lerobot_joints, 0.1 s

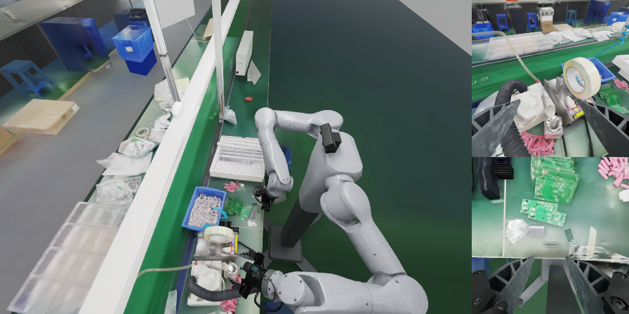R joints -3 -80 -26 -118 158 -25 -72, 251 46 83, 24 0 -97, 0 -100 0, 42. L joints 153 -35 -160 -118 -57 42 -37, 354 406 289, 74 -30 -60, -36 -93 1, 78. Camera 331 566 1117, 8 -63 -77, -99 -12 0
{"right_j1.pos": -3.4, "right_j2.pos": -79.5, "right_j3.pos": -25.8, "right_j4.pos": -117.9, "right_j5.pos": 158.3, "right_j6.pos": -24.6, "right_j7.pos": -72.3, "right_grip.pos": 53, "left_j1.pos": 152.5, "left_j2.pos": -35.2, "left_j3.pos": -159.9, "left_j4.pos": -118.2, "left_j5.pos": -56.6, "left_j6.pos": 42.0, "left_j7.pos": -36.9, "left_grip.pos": 100}

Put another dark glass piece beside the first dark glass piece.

{"right_j1.pos": -1.1, "right_j2.pos": -78.7, "right_j3.pos": -23.4, "right_j4.pos": -120.0, "right_j5.pos": 159.8, "right_j6.pos": -24.6, "right_j7.pos": -74.1, "right_grip.pos": 53, "left_j1.pos": 152.5, "left_j2.pos": -35.2, "left_j3.pos": -159.9, "left_j4.pos": -118.2, "left_j5.pos": -56.6, "left_j6.pos": 42.0, "left_j7.pos": -36.9, "left_grip.pos": 100}
